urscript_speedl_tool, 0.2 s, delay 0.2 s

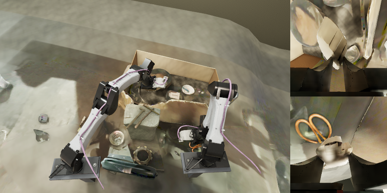R 351 1058 412, -4 95 30, -11 -30 95, 56. L 24 902 686, 44 87 22, -18 32 -93, 23. Camera 1133, 0 83 56, 100 0 0

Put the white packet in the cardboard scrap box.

speedl(in_tool([0.000, 0.005, -0.001, 0.00, 0.00, 0.00]), a=5) # right
rq_move(212) # right
speedl(in_tool([-0.044, 0.038, 0.098, -0.02, 0.00, 0.00]), a=5) # left
rq_move(255) # left
